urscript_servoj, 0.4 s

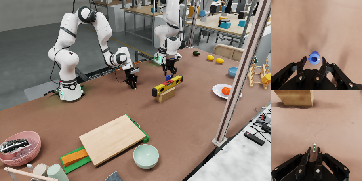R joints 108 27 -35 -139 -29 169 100, 194 -53 15, 38 3 -93, 10 -100 1, 27. L joints -30 3 -10 -161 0 164 -143, 286 290 49, 0 0 -100, 97 23 -1, 65. Camera 1270 -850 857, -67 51 -55, 61 79 -1
servoj([1.8884, 0.4758, -0.6164, -2.4311, -0.5000, 2.9446, 1.7471]) # right
rq_move(179) # right
servoj([-0.5205, 0.0571, -0.1675, -2.8147, 0.0032, 2.8679, -2.4953]) # left
rq_move(70) # left

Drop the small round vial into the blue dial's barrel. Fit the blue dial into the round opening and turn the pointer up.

servoj([1.8884, 0.4758, -0.6163, -2.4299, -0.5000, 2.9447, 1.7464]) # right
rq_move(254) # right
servoj([-0.5277, 0.0550, -0.1612, -2.8164, 0.0248, 2.8679, -2.5165]) # left
rq_move(183) # left
